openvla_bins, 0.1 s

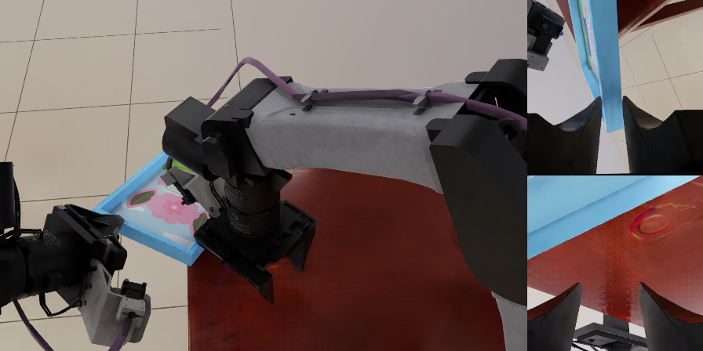R 19 123 676, 2 62 78, 65 -61 46, 54. L -172 64 643, 59 -4 80, -35 89 30, 19. Camera 653, 0 -61 -79

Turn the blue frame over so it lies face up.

128 126 127 129 128 128 159 128 128 128 128 128 128 0
